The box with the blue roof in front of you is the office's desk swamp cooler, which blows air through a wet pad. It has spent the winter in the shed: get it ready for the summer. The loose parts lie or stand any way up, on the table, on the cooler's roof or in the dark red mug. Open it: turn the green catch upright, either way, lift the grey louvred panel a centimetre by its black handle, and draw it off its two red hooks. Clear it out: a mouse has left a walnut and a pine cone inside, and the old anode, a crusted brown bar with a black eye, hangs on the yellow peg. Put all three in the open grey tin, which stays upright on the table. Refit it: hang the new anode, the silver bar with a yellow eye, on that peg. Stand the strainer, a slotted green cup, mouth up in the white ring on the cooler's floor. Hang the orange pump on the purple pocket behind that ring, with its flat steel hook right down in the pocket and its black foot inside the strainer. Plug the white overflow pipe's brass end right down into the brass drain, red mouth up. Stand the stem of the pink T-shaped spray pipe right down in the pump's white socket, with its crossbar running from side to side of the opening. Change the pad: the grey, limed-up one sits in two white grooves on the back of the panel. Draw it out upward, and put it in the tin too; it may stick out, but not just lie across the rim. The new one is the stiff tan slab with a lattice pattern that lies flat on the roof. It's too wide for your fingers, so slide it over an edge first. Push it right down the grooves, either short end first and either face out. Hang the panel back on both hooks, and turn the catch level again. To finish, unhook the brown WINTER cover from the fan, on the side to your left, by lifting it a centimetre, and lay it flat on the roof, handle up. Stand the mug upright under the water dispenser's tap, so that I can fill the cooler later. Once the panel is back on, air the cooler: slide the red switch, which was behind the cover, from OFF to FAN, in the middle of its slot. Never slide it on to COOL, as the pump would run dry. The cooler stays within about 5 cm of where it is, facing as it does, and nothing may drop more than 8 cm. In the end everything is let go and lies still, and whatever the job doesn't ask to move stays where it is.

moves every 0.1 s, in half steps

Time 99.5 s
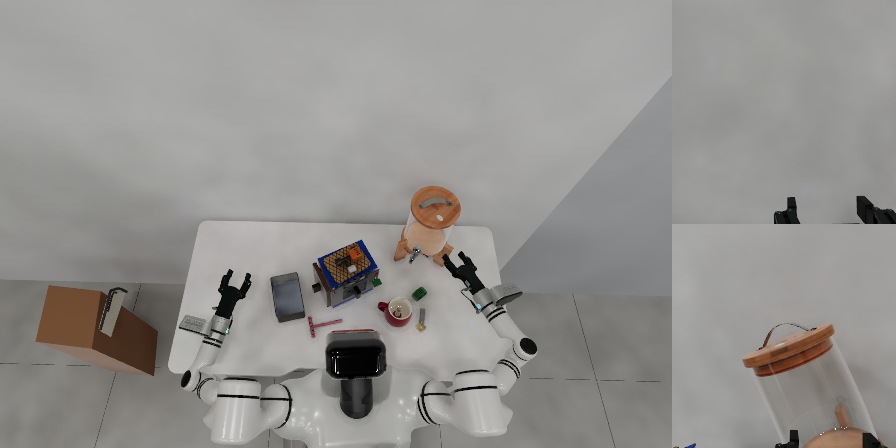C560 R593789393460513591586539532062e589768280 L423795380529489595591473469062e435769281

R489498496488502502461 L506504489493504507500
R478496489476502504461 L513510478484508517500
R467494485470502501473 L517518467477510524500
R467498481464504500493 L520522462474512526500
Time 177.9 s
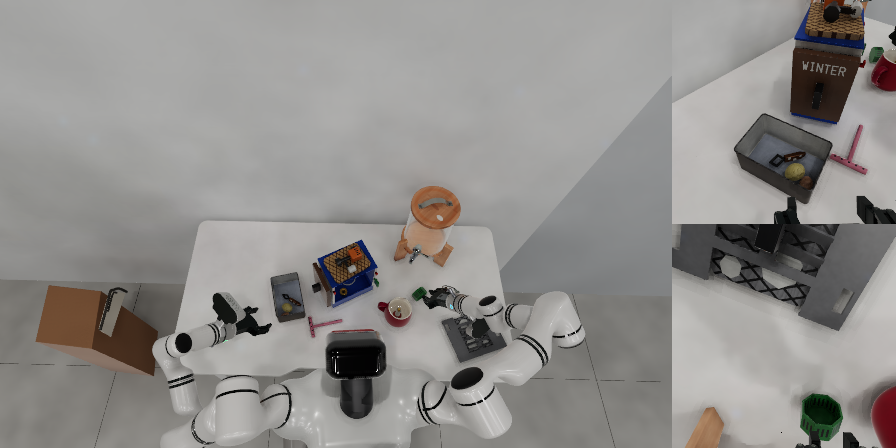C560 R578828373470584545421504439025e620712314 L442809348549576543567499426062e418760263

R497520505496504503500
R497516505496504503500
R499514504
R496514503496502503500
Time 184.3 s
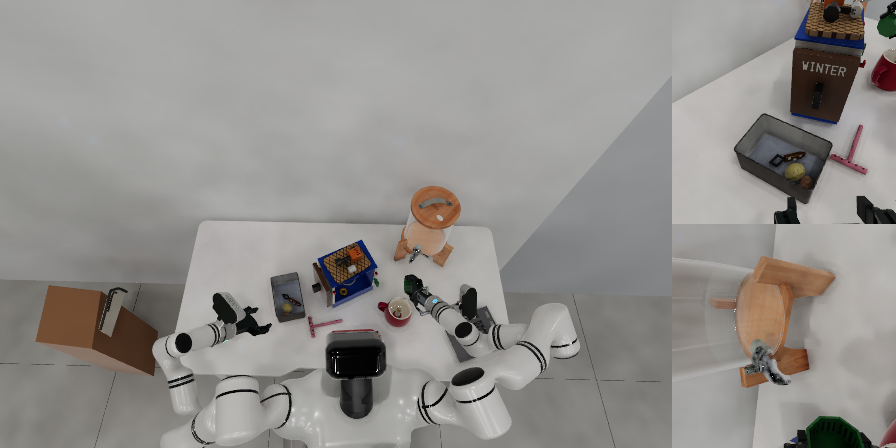C560 R559812377469566569512574434048e621720310 L442809348549576543567499426062e418760263

R478490489515480481490
R480492491513482482490
R483492495512484486490e505524481
R488494498507492493490e511524470
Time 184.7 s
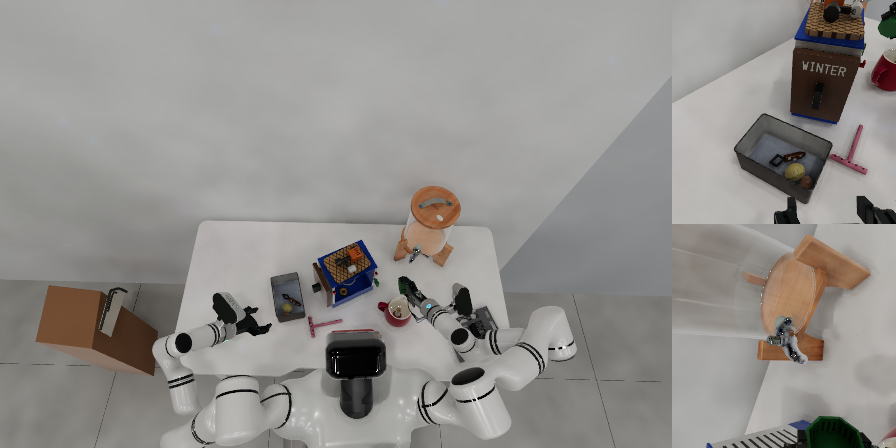C560 R555810375468563571529578444048e621723309 L442809348549576543567499426062e418760263

R495498495503496495490
R491498493507492491490
R487496496508488489490e501522482
R485496494508488489490e504526475
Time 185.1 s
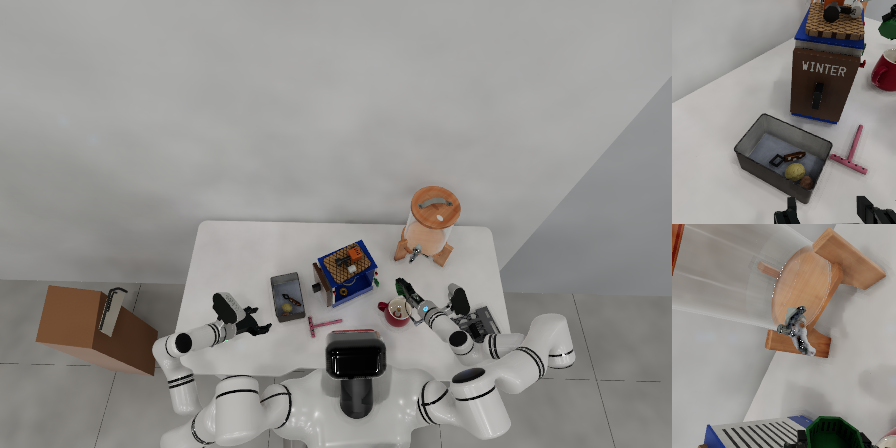C560 R553810374467562571539578450048e621727306 L442809348549576543567499426062e418760263

R493498497503496495490
hold
R503496504e503506491
R501496504e503506491
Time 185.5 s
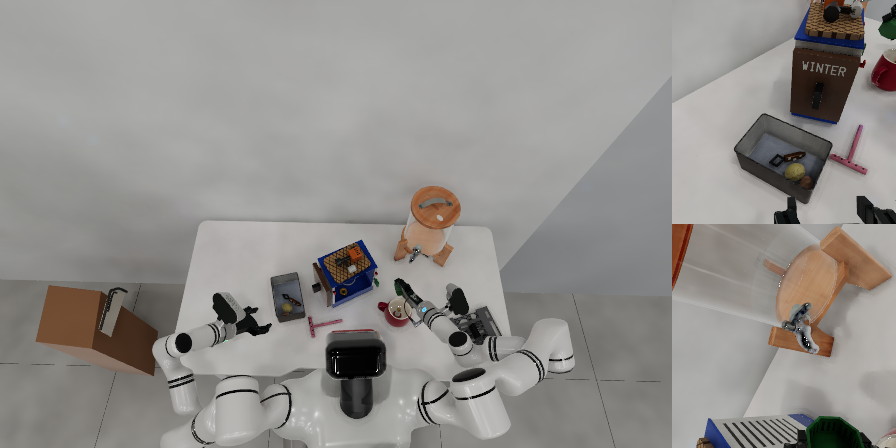C560 R552810374467562571541577452048e621729305 L442809348549576543567499426062e418760263

hold
R487498496508490489490
R476498492515478477490
R468500489516476475490e494532485
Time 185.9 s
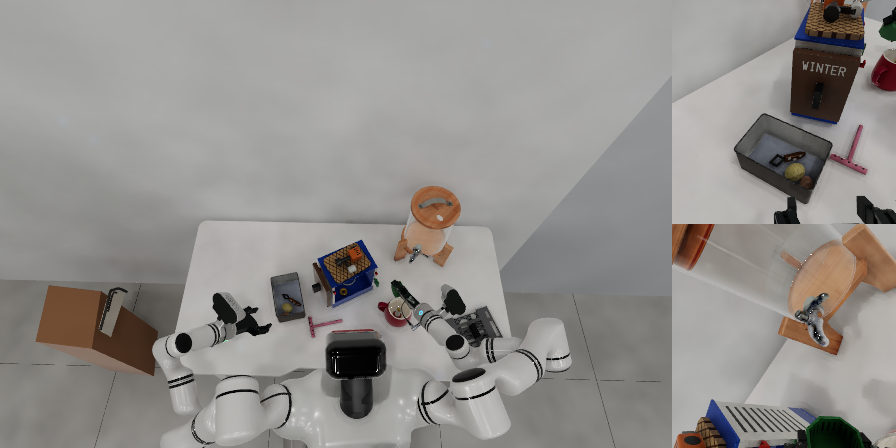C560 R549810373467560572553575462048e620731305 L442809348549576543567499426062e418760263

R472500492518476475490e494538475
R472504490515480477490
R474506492516478475490
R470508493516476475490e487536484
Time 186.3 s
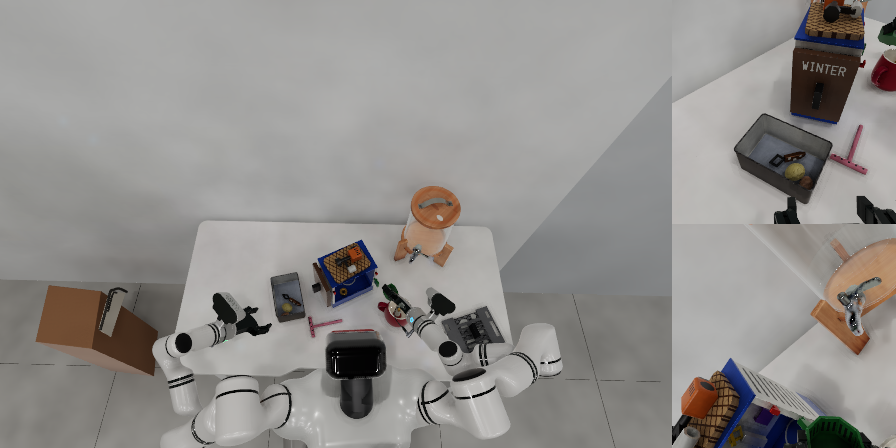C560 R543810371464558573572567482048e618737304 L442809348549576543567499426062e418760263

R473512494518478473490e486540476
R475516494516482475490
R473518494516480473490
R471520498516478473490e481536485
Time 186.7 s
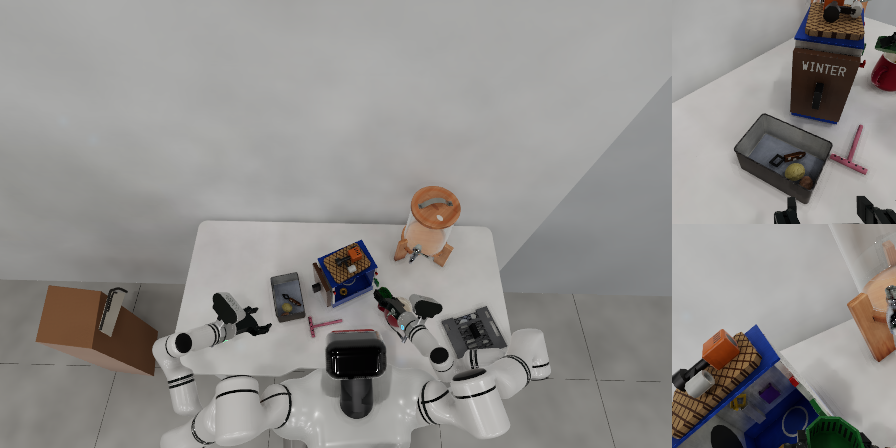C560 R536813369464556575585553502048e614744303 L442809348549576543567499426062e418760263

R472520500516478471490e482540475
R475528498514480473490
R472530500514480473490
R472532502516480471490e470536487
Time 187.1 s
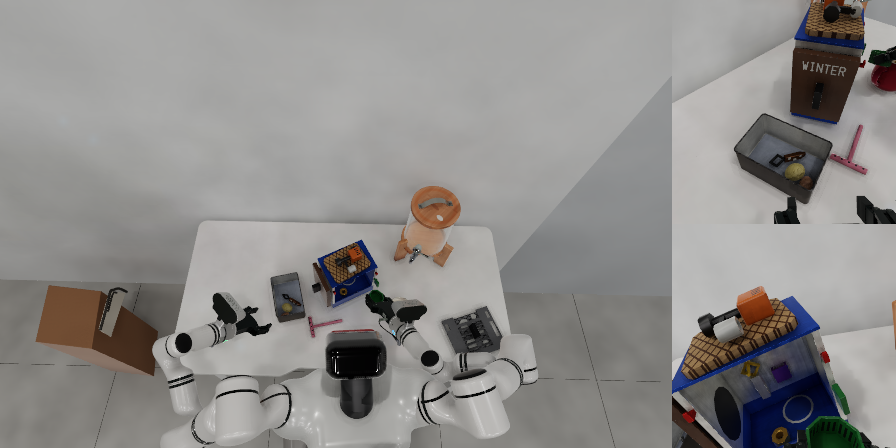C560 R530819369463555575592533522048e609750301 L442809348549576543567499426062e418760263

R470532505518480471490e470540476
R474540504514482473490
R475544508516480471490
R466538528514482473490e455534497
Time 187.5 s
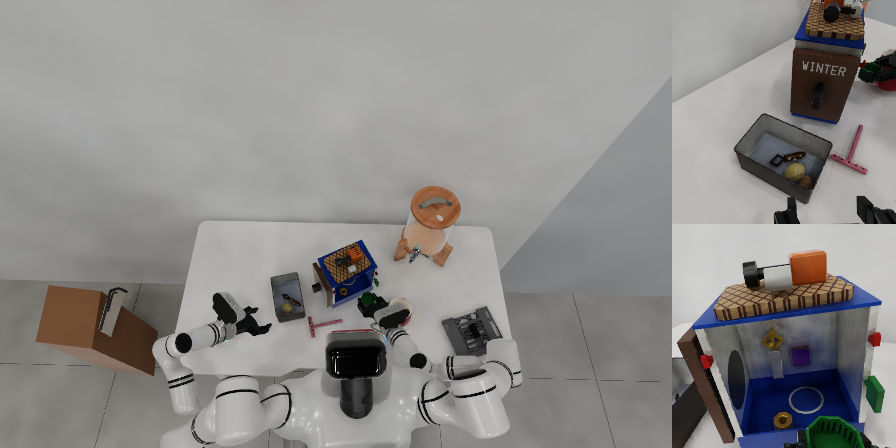C560 R524827371463554576592510538048e602756301 L442809348549576543567499426062e418760263

R461534545512486476490e449534498
R472524539506494487490
R477512544503498493490
R475504561e465508520
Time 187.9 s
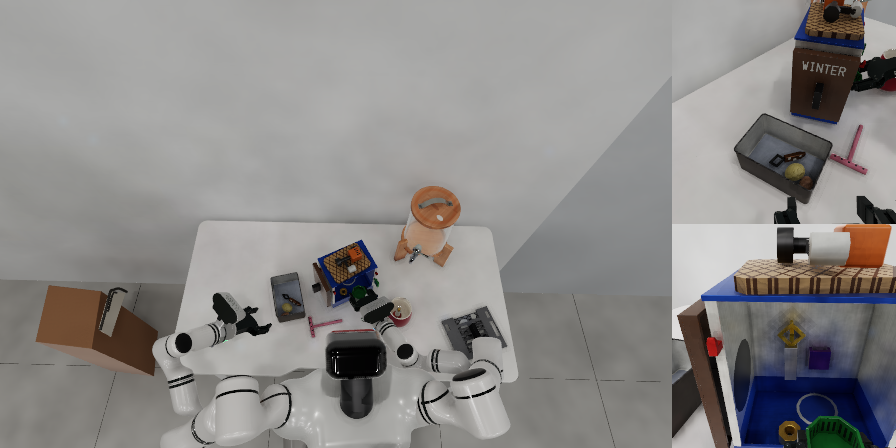C560 R518831379464553576590500543048e593760303 L442809348549576543567499426062e418760263

R471500569e459506525
R481502546
R484512539
R486526537
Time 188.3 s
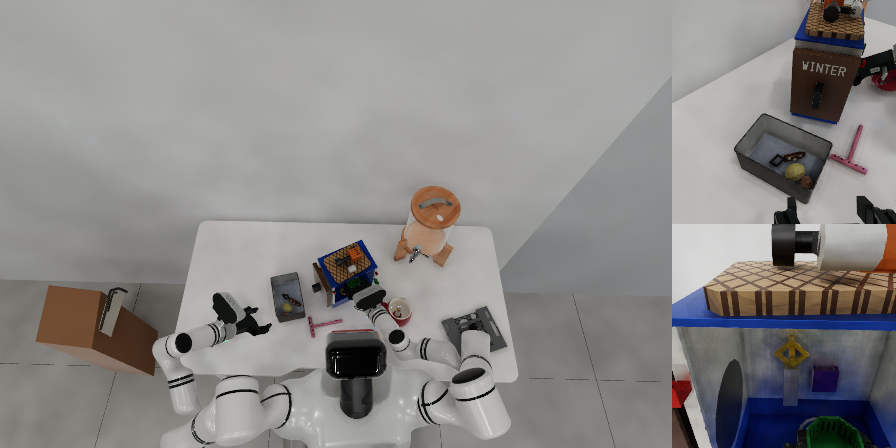C560 R513833389464553577590500543048e586761307 L442809348549576543567499426062e418760263

R486524537
R489520530
R494516525
R498510514
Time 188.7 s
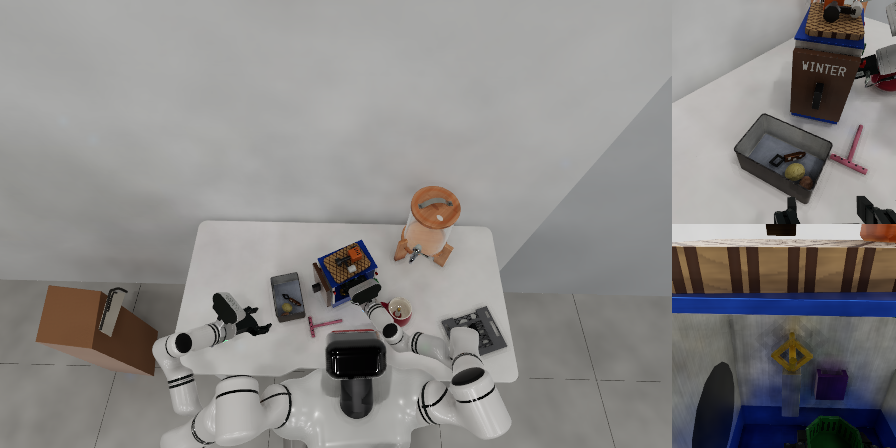C560 R511836394464553577590500543048e580762309 L442809348549576543567499426062e418760263

R498510511
R499514508
R500514510
R500514510e485496510
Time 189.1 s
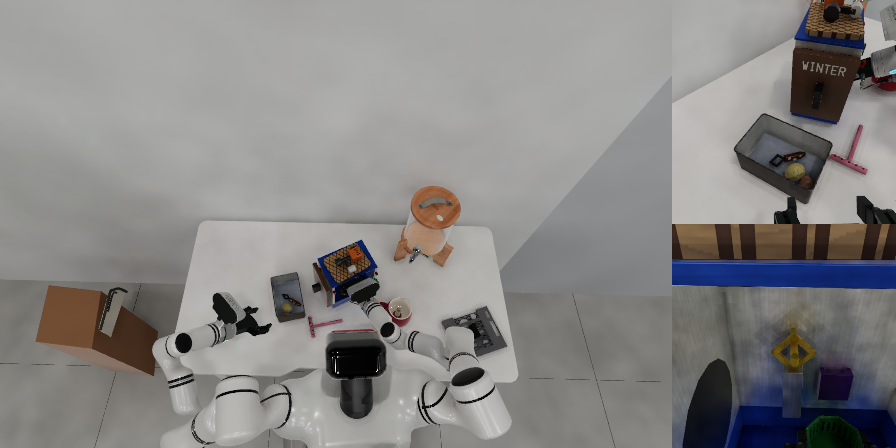C560 R510838396464553577590501543048e577762310 L442809348549576543567499426062e418760263

R500514510e486496512
R499512508
R501508504
R502506502
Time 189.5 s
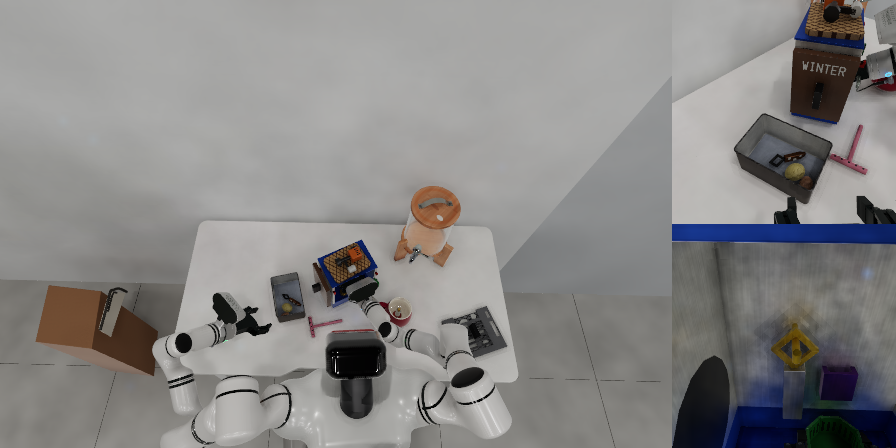C560 R509840397464553577590500543048e574762312 L442809348549576543567499426062e418760263

R504504501
R504504501
R504504499
R504504499
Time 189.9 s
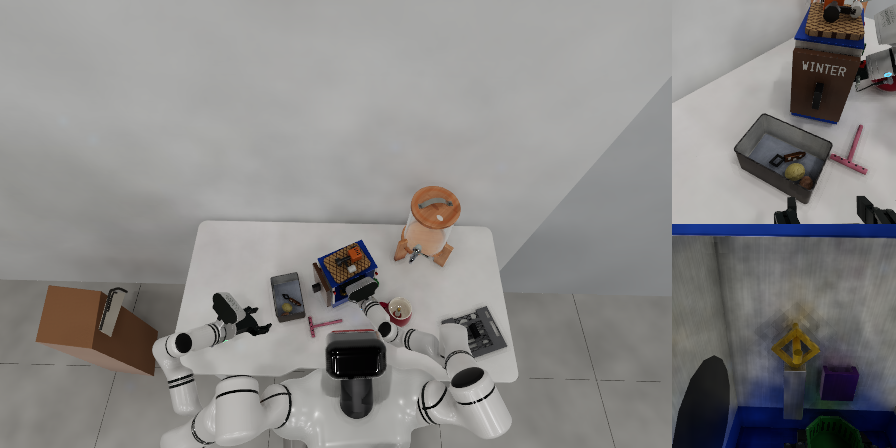C560 R509840397464553577590500543048e574762312 L442809348549576543567499426062e418760263

R504502499
hold
hold
hold
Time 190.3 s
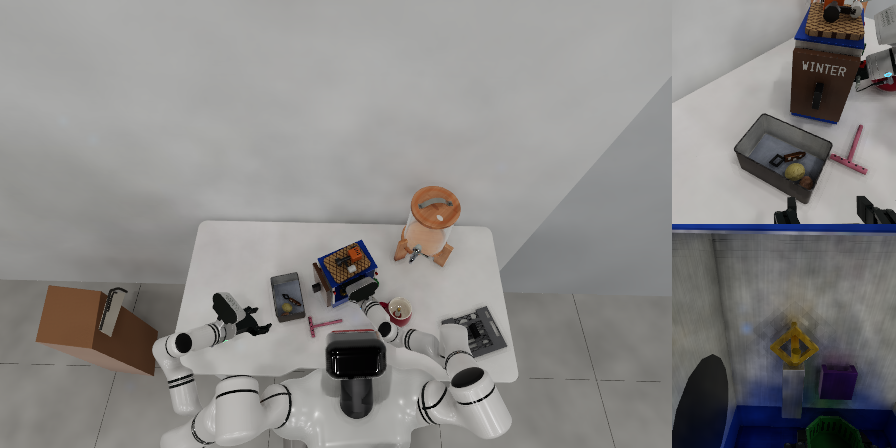C560 R509840397464553577590500543048e574762311 L442809348549576543567499426062e417760264

R502502500500498500514 L523488515498504502478
R502502500500498500511 L545474529497508505478
R502502502500500498509 L541474528499510506486
L537476529499508506500
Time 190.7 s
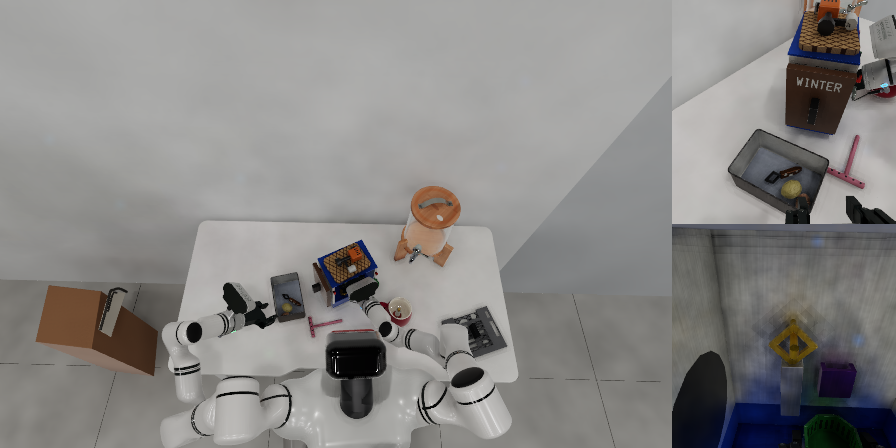C560 R510841397464554576590499543057e574762311 L449805352548578539565499424041e416760271

L545474531497508507500
L557466538497512509500
L536478525499508506500
R507488483e525494502 L537476527501508506500
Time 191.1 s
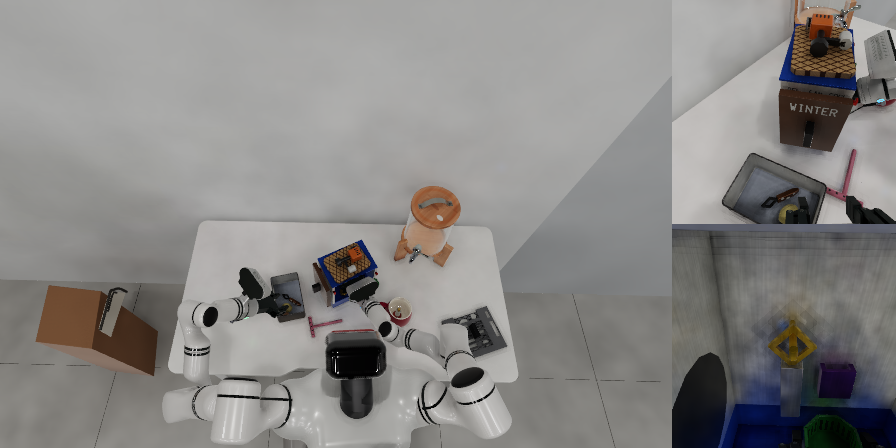C560 R509840397464553576590500543057e575762311 L458800358547581535561499421041e415759284

R515478467e546494495 L544474532497508507500
R522478460 L557464540497512507500
R520488475 L535478527499508506500
R523490464 L537476527499508506500
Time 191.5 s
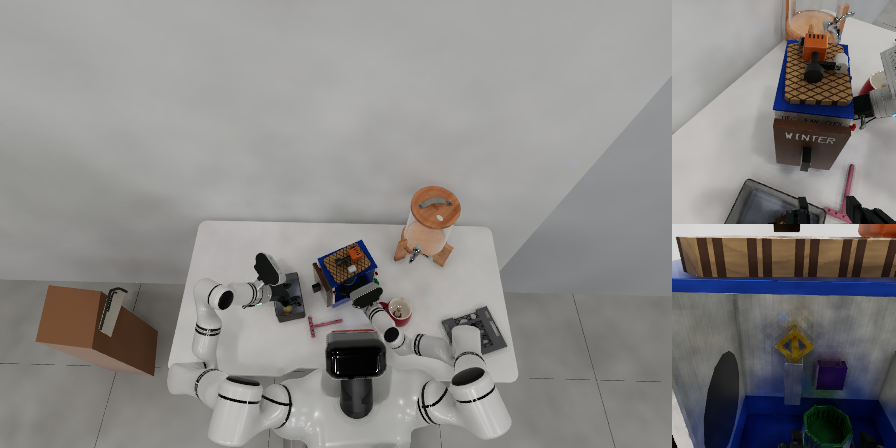C560 R512836390463553576590500543057e583761309 L466795364546583531557499418041e417756298

R530484447 L543474530495506507500
R534486436 L557464540497510507500
R528492457e535508454 L537476527499508506500
R526488459498500502500e538508443 L537476527499508506500
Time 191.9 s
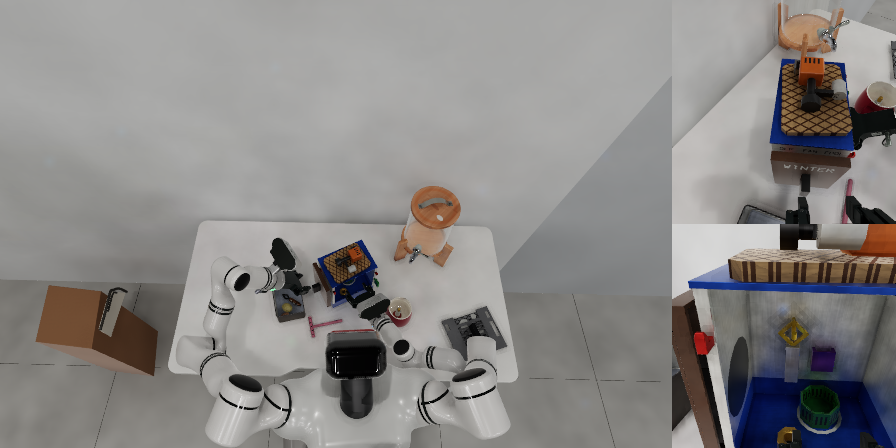C560 R517833380463553576590499544057e592761302 L475789370544586526553499415041e421750311

R531478451497502509500 L543474530497508507500
R537476441497502509500 L557464538497510507500
R528486459 L538476524499506504500
R523480476498502511500e529494453 L539476526499506506500
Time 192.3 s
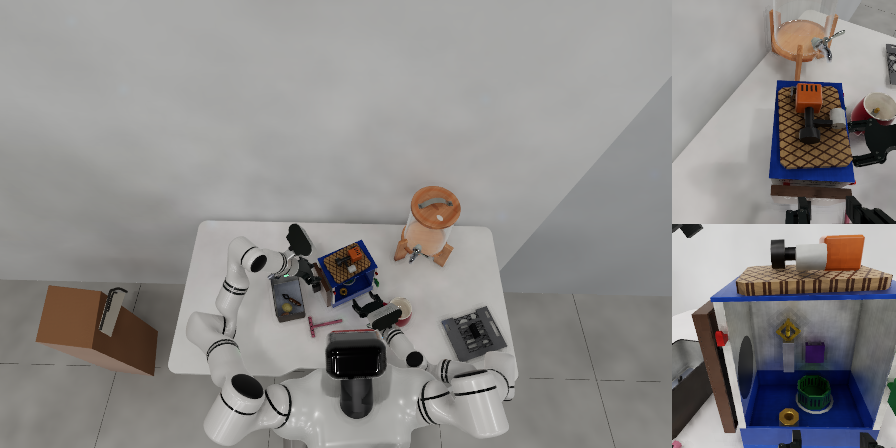C560 R522829371460552576590505543057e600760293 L484784376542588522549499413041e427743322

R522464482499502520500e536488446 L545474531495506507500
R527458481498504525500 L559462539497510507500
R520474487498500512500 L538474524499508504500
R519466481499502516500 L536494523501506504500
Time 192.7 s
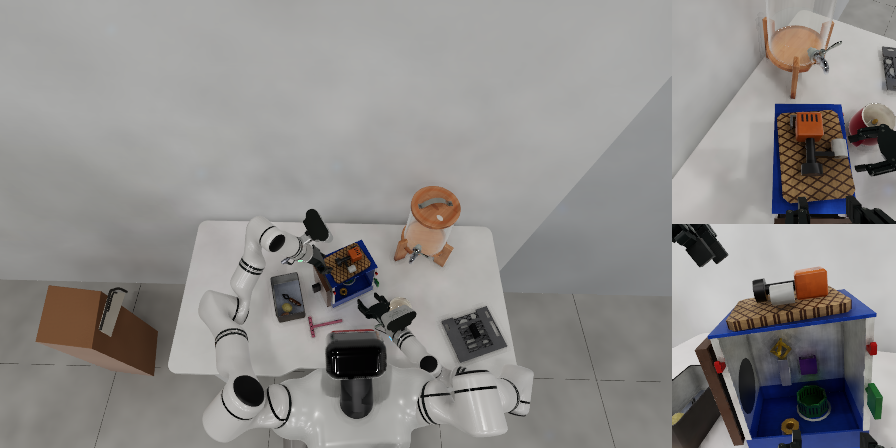C560 R526821368454547576589519542057e607757284 L492780382539590518545499411041e435735331

R524450472496504525500 L540512524499504504500
R528456471497504521500 L542512522
R528456469497506519500e522478434 L522504511
R526452457498506523500e524470435 L507502503
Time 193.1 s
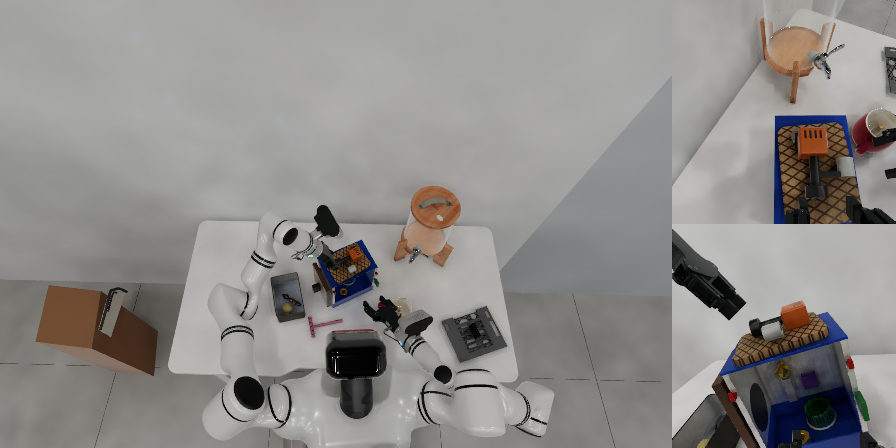C560 R530811362449540576585536537057e612752274 L498782385538591517544499410041e440733333

R528454457498506523500
R527460455499502518500
R524462458499502518500
R520470462500502514500
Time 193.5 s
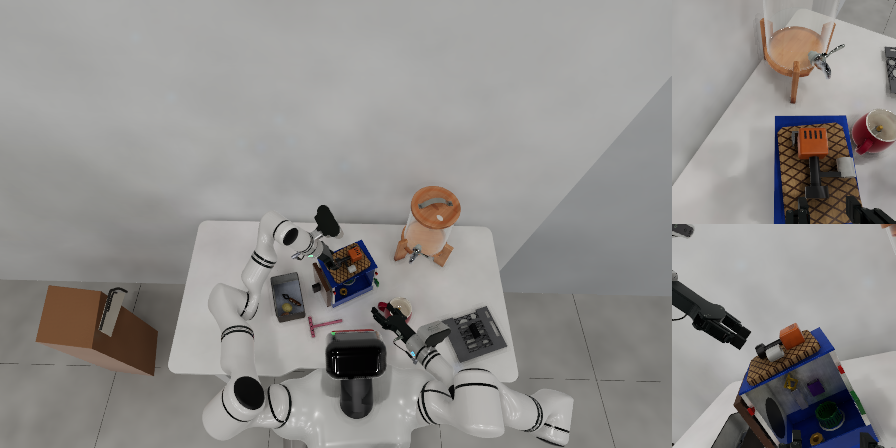C560 R535803353446534577580550534057e618745270 L498782385538591517544499410041e440733333

R515476469500502514500
R509486482499500508500
R508490487499498506500e503488483
R508488487499500508500e503490479
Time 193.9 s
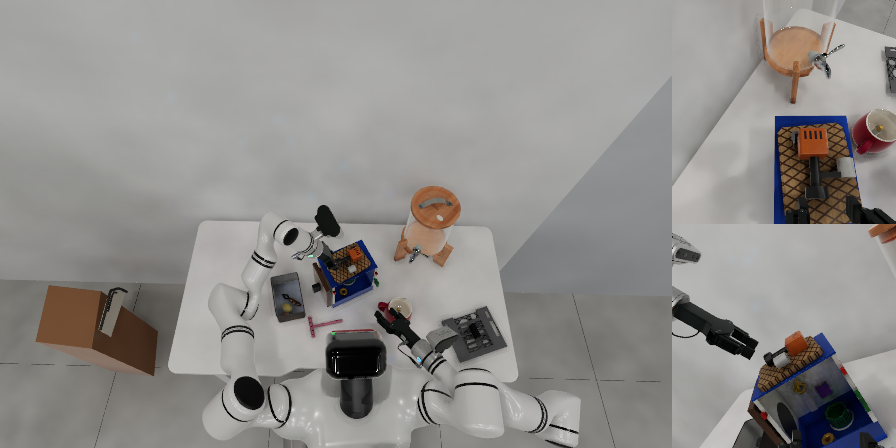C560 R536800349443530577575557534057e621741268 L498782385538591517544499410041e441733333

R512492484501500504500
R510494486501500506500
R508494489501500506500
R506494489499500504500e499494484
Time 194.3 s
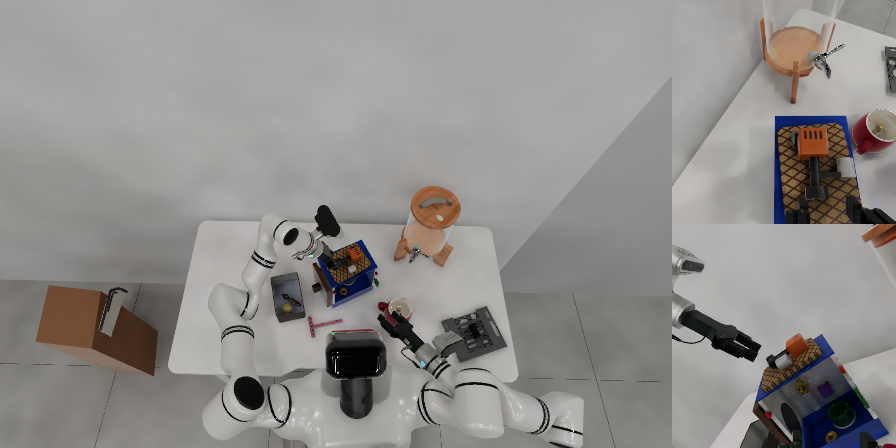C560 R538798347442527576572560534057e621739267 L498782385538591517544499410041e441733333

R506492489499500504500e499494478
R507494491501500504500
R505496495
hold
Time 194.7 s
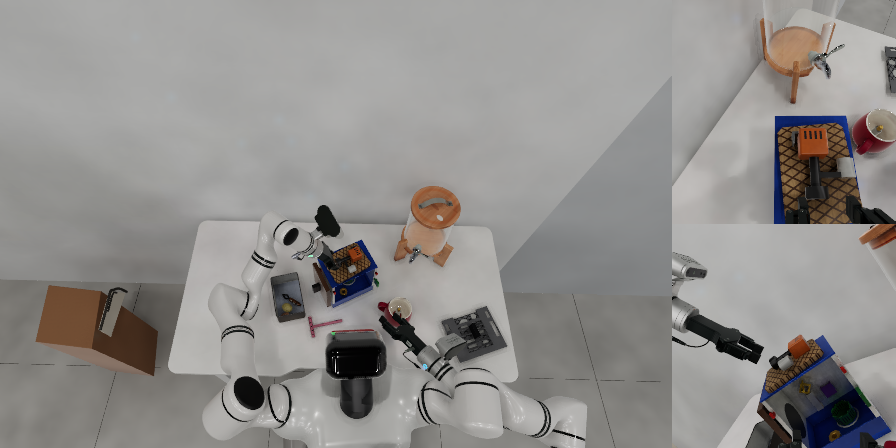C560 R539797345441526576571562534057e622738265 L498782385538591517544499410041e441733333

hold
hold
L505516503
L509528507
L511532504
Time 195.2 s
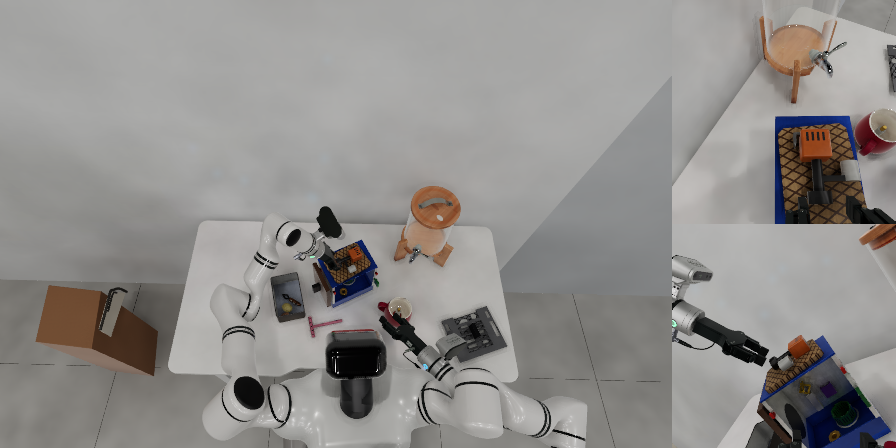C560 R539797345441526576571562534057e622738265 L499785386538591518543499410041e442734333

L509526505
L507522503
L504518501
L504516501
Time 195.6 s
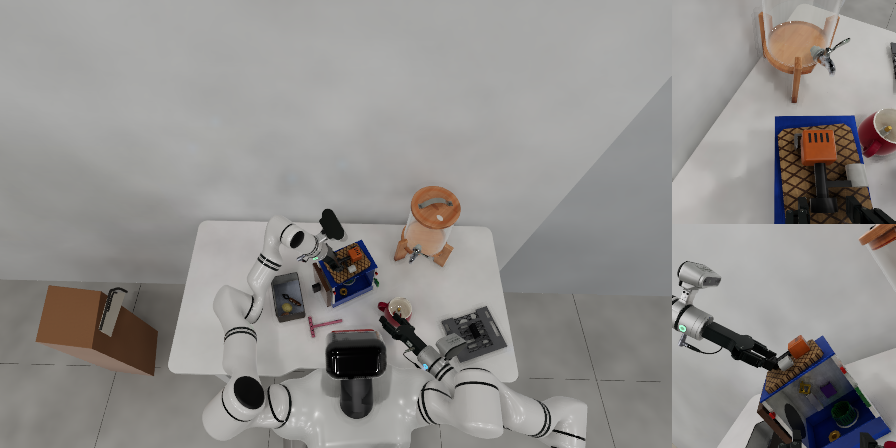C560 R539797345441526576571562534057e622738265 L501789387538591517543499410041e443736332

L504514501
L504514501
L504514501
L502510502
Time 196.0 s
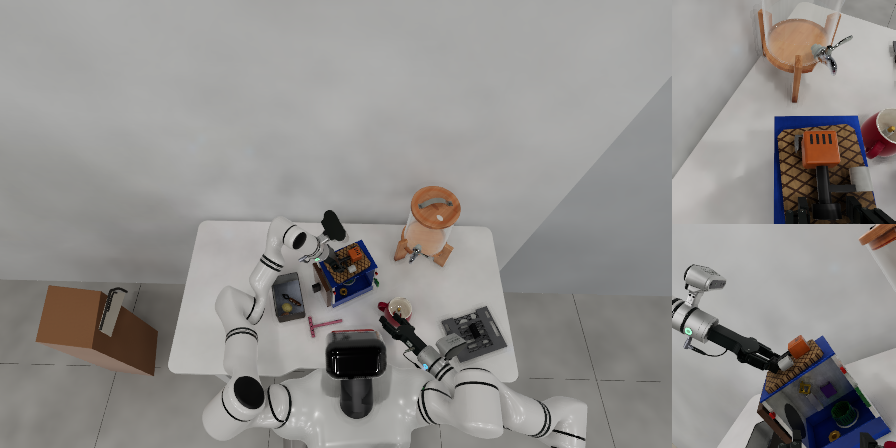C560 R539797345441526576571562534057e622738265 L502792387538591517543499410041e444736332

L500504500
hold
hold
hold
L498500500498500502460
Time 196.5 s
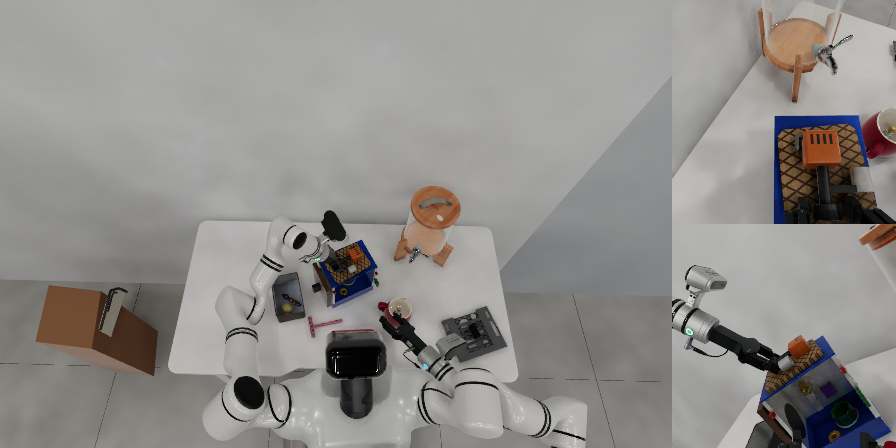C560 R539797345441526576571562534057e622738265 L502792387538591517544499410034e444737332

L498500500498500502460
L500500500500500500473
L500500500500500500475
L500500500500498500475
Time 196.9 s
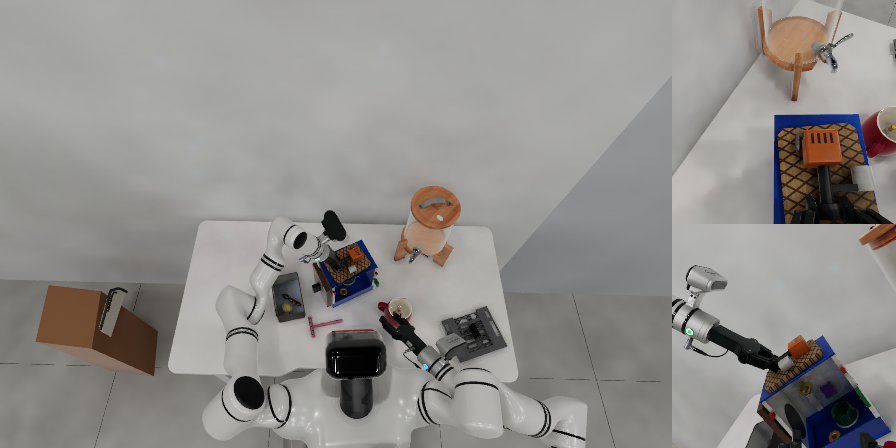C560 R539797345441526576571562534057e622738265 L502792387537591517544499410026e444736332

L500500500500500500475
hold
hold
hold
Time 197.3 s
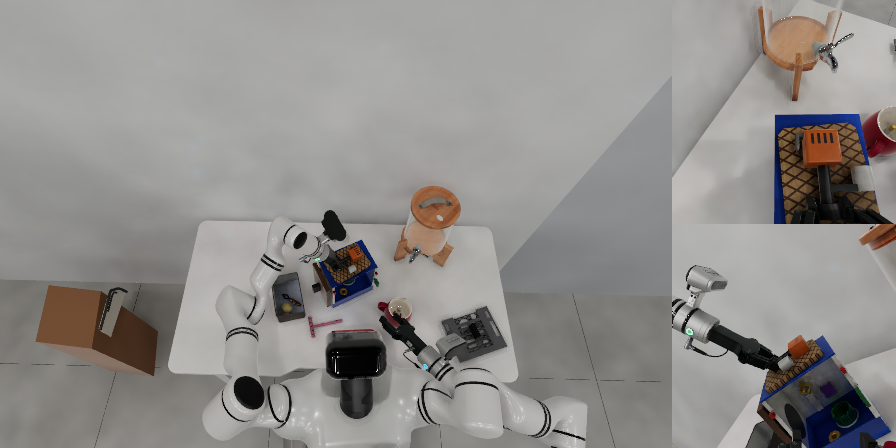C560 R539797345441526576571562534057e621739265 L502792387537591517543499410026e444737332

hold
R477500498500502500491 L502474489501500496490
R457500495500502500491 L505446481505500491490
R465498495498500502494 L512454460511500480490
R490498500 L513478441514500471490
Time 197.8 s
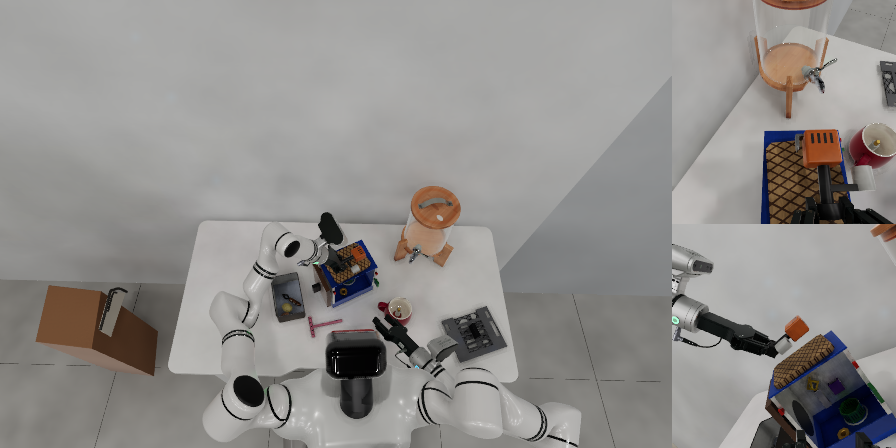C560 R533797344441526577571562534049e619742262 L504783381547586522543500410026e439741328

Re494502485 L505500453505500481490
Re493502483 L503508457507498481490
L510508448514500473490
L508528438515498467490
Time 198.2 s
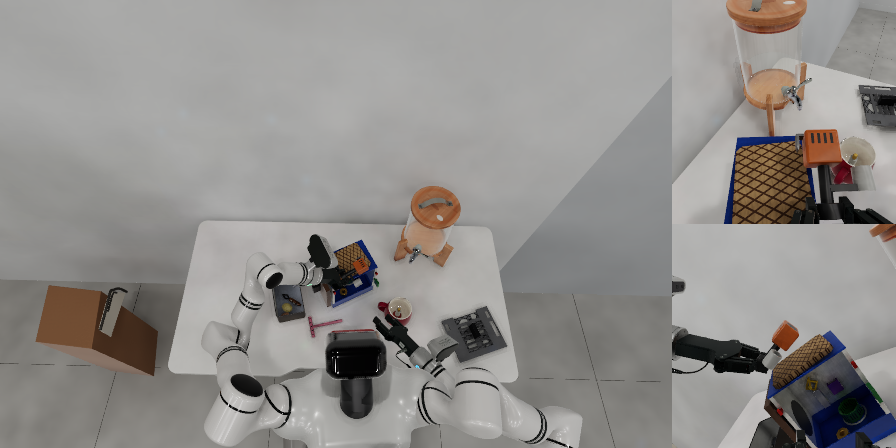C560 R534797344441527577571562533049e618742261 L506785371561574528542501409026e433755313

L507540444515498467490
L508552450511496468490
L511556458509496468490e492540358
L508540472504496477490e481514408
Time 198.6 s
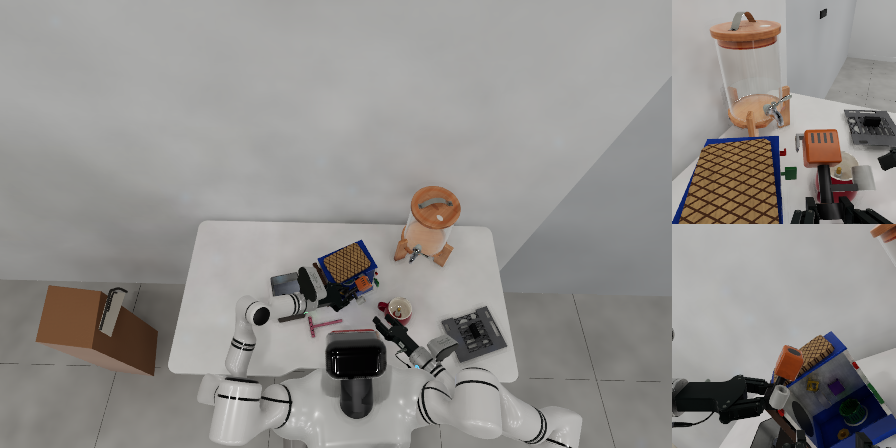C560 R533797344441526577571562534049e618742260 L509794361575557534541501409026e432767286

L506540475505496479490
L520546473512498476490
Re494502487 L520544471504496477490
Re494502487 L521532476502496477490e493496459
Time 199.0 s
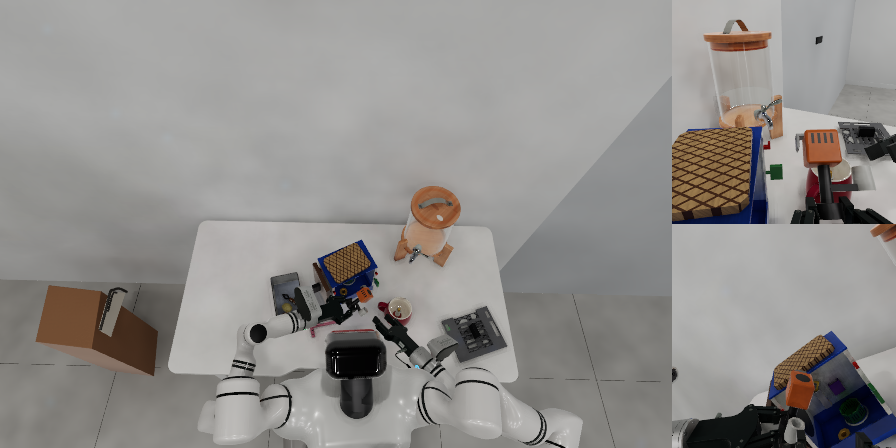C560 R533797344441526577571562533049e618742259 L513802356582543538541502409026e434769272

L527526478507500479490e489494471
L519530479503498483490
L516520485502498486490
L518512485502500488490e503500493
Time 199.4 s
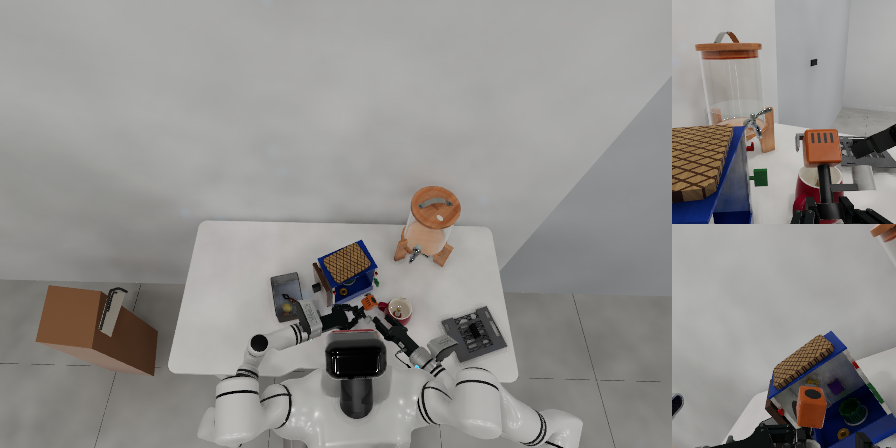C560 R533797344441526577571562534049e617742259 L518807352587532539540501409026e435769268

L516510487502500489490e494498499
L509512493501498492490
L507508495501500494490
L511506492501500494490
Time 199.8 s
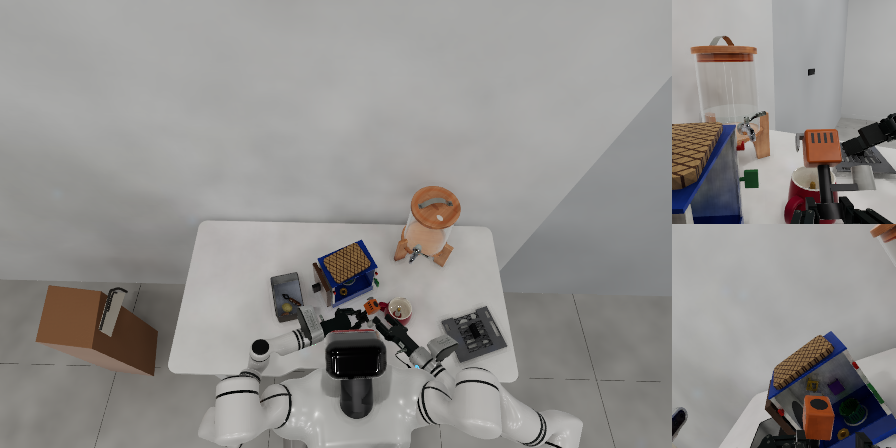C560 R533797344441526577571562533049e617742259 L520810350588527539540501408026e435769268

L511506492501500494490e494500503
L509506493501500494490e491498506
L504506497
hold
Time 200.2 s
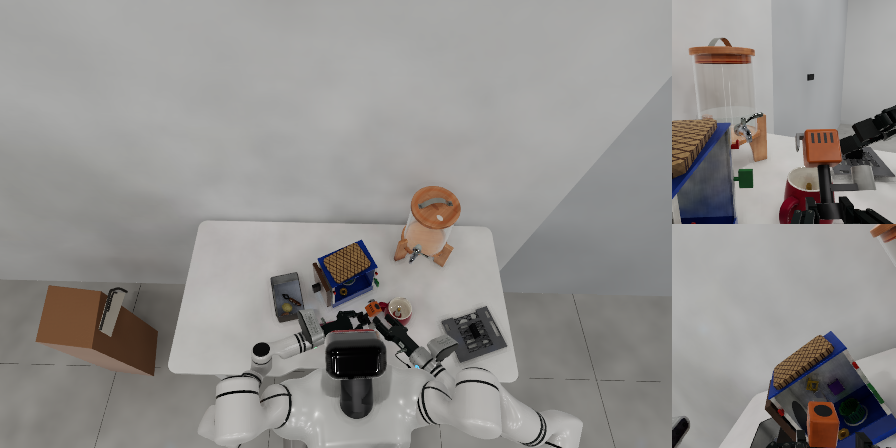C560 R533797344441526577571562533049e617742259 L521811348589524539540500408026e435769268

hold
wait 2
R490504514
R481506523
R480506525
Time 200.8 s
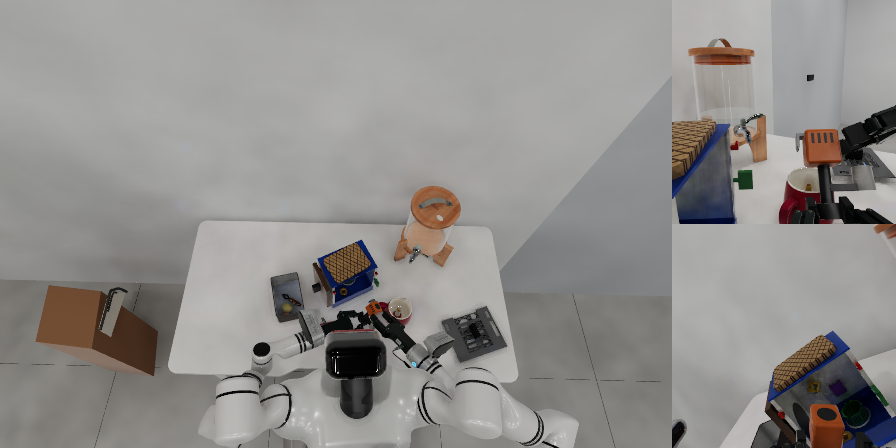C560 R531798347441526577571562533049e616745259 L521811349589524539540500408026e435769268

R485506519
R488506516
R492506513
R492506513
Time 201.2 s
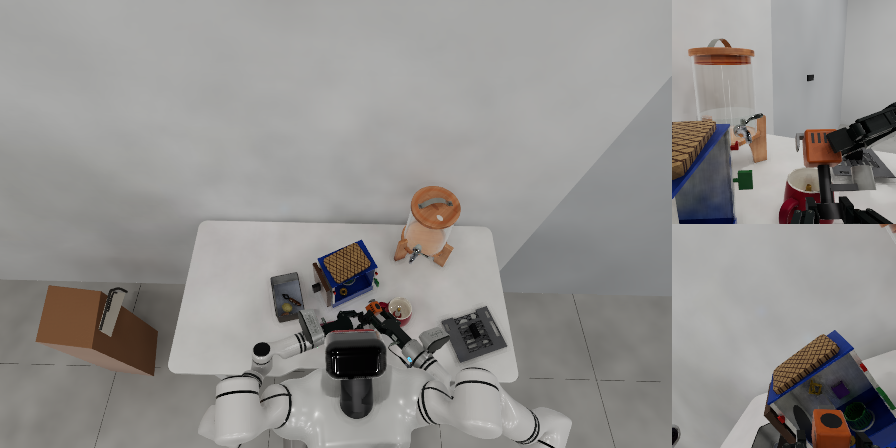C560 R529799350441526577571562533049e614748261 L521811349589524539540500408026e435769268

R492506511
R492504511
R493504509
R497502507
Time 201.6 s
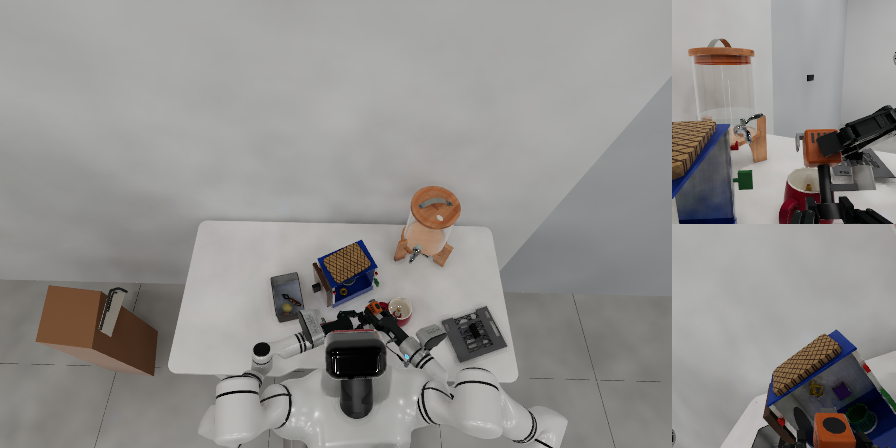C560 R527799352441526577571562533049e612749261 L521811349589524539540500408026e435769268

hold
hold
hold
R500502500500500500460
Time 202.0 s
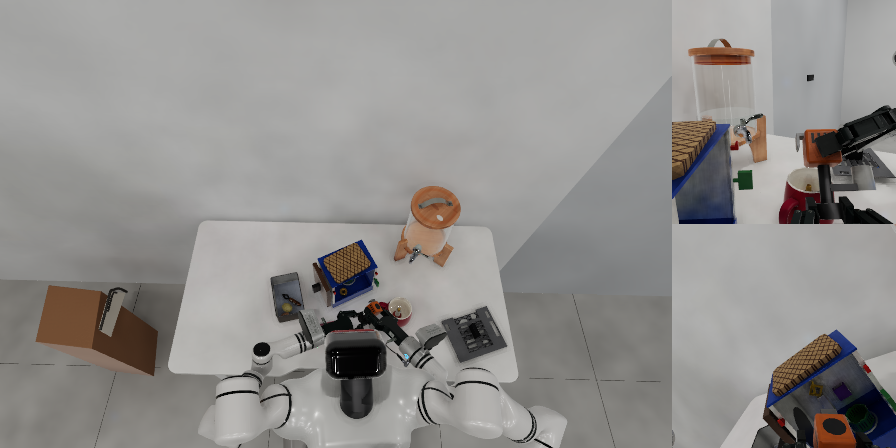C560 R527800352441526577571562533043e612749262 L521811349589524539540500408026e435769268

R500502500500500500460
R500500500500500502464
R500500500500500502471
R500500500500500500471
